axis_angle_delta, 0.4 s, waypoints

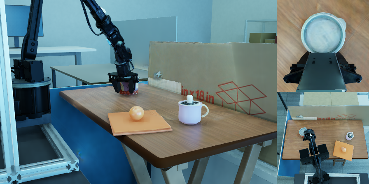R 305 93 23, 27 24 -93, 68 -73 1, 40. Camera -118 -702 197, 50 84 -20, 86 -51 0

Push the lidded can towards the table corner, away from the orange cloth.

position: 4.4 4.3 0.2; rotation: -0.32 0.09 0.94 1.2; gripper: 4.0
